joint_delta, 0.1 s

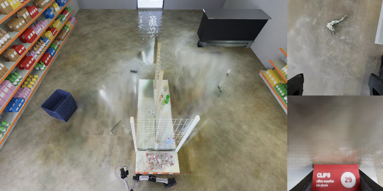R joints 65 169 135 -52 34 -96, 311 128 11, 53 -19 -82, 34 94 0, 37. L joints 8 90 76 -52 7 17, 367 340 301, 40 -7 -91, -18 -98 0, 68. Camera -90 180 2831, 57 -20 -79, -33 -94 0

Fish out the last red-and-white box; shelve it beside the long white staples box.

R521471476474493526463 L500500500500500500501
